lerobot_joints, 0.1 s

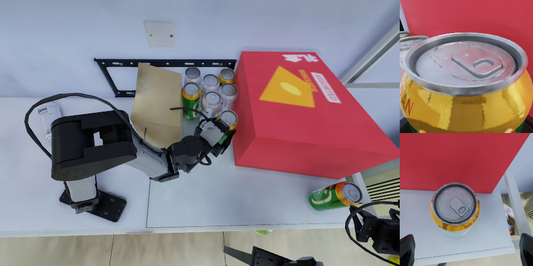R joints -59 55 53 -68 -43 -67, 192 -410 203, 71 13 -69, 24 -97 6, 91. L joints -53 110 36 69 -28 1, 337 -9 129, 90 -43 -8, -43 -90 -6, 66. Camera 7 0 693, 44 9 -89, 32 -95 6
{"right_j1.pos": -59.3, "right_j2.pos": 55.2, "right_j3.pos": 53.3, "right_j4.pos": -68.2, "right_j5.pos": -43.1, "right_j6.pos": -67.0, "right_grip.pos": 93, "left_j1.pos": -53.3, "left_j2.pos": 110.2, "left_j3.pos": 36.0, "left_j4.pos": 69.0, "left_j5.pos": -27.8, "left_j6.pos": 1.0, "left_grip.pos": 67}

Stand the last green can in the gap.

{"right_j1.pos": -59.6, "right_j2.pos": 56.3, "right_j3.pos": 53.4, "right_j4.pos": -71.5, "right_j5.pos": -46.0, "right_j6.pos": -67.7, "right_grip.pos": 94, "left_j1.pos": -53.4, "left_j2.pos": 109.2, "left_j3.pos": 35.1, "left_j4.pos": 73.1, "left_j5.pos": -27.9, "left_j6.pos": 1.3, "left_grip.pos": 25}
